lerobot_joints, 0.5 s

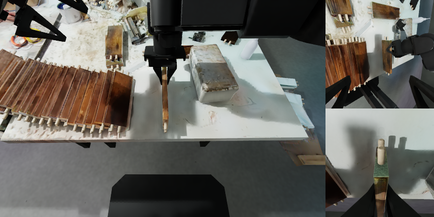R joints -84 6 94 -88 -118 -80 72, 505 23 50, -27 0 -96, 1 -100 -1, 14. L joints 67 -58 -46 115 117 55 -75, 512 215 217, 14 -61 -78, -4 -79 62, 95. Torso joints 140. Base. Camera 219 27 382, 50 0 -87, 0 -100 0
{"right_j1.pos": -83.9, "right_j2.pos": 5.6, "right_j3.pos": 94.5, "right_j4.pos": -87.6, "right_j5.pos": -117.9, "right_j6.pos": -80.0, "right_j7.pos": 71.8, "right_grip.pos": 14, "left_j1.pos": 67.1, "left_j2.pos": -57.9, "left_j3.pos": -45.5, "left_j4.pos": 115.0, "left_j5.pos": 117.0, "left_j6.pos": 54.7, "left_j7.pos": -74.9, "left_grip.pos": 95, "t1.pos": 140.0, "forward.pos": 0.0, "left.pos": 0.0, "turn_left.pos": 0.0}

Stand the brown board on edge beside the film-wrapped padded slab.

{"right_j1.pos": -83.4, "right_j2.pos": 5.6, "right_j3.pos": 94.7, "right_j4.pos": -87.2, "right_j5.pos": -117.8, "right_j6.pos": -79.6, "right_j7.pos": 71.4, "right_grip.pos": 40, "left_j1.pos": 67.1, "left_j2.pos": -57.9, "left_j3.pos": -45.6, "left_j4.pos": 115.0, "left_j5.pos": 117.0, "left_j6.pos": 54.7, "left_j7.pos": -74.9, "left_grip.pos": 97, "t1.pos": 140.0, "forward.pos": 0.0, "left.pos": 0.0, "turn_left.pos": 0.0}
